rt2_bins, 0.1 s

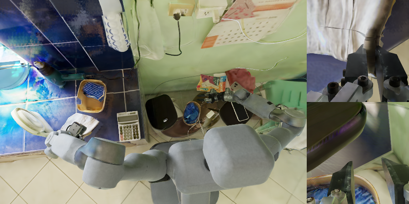R 414 -156 170, 20 83 -53, 94 -32 -14, 29. L 184 605 503, 16 8 -98, -63 -76 -16, 9. Camera 63 222 1569, 25 -3 -97, -12 -99 0

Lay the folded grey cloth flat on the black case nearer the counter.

0 128 128 128 128 128 128 169 128 124 144 127 128 128 255
